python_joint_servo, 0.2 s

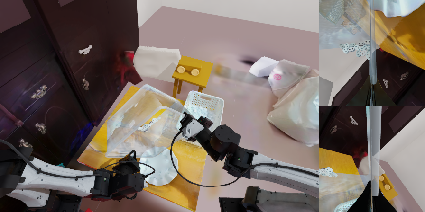R joints 59 63 39 21 29 -43, 262 -125 311, 86 50 -5, 39 -61 69, 2. L joints -85 92 44 -2 -64 86, 180 84 136, 92 -19 -34, -9 73 -67, 3. Camera -122 -9 812, 65 -2 -76, 1 -100 3
right.servo_j([1.027, 1.104, 0.686, 0.365, 0.502, -0.745])
right.gripper.move(0.002)
left.servo_j([-1.482, 1.612, 0.763, -0.038, -1.116, 1.504])
left.gripper.move(0.003)

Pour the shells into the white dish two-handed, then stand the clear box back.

right.servo_j([1.072, 1.058, 0.615, 0.447, 0.547, -0.808])
right.gripper.move(0.000)
left.servo_j([-1.518, 1.649, 0.754, 0.030, -1.199, 1.528])
left.gripper.move(0.000)
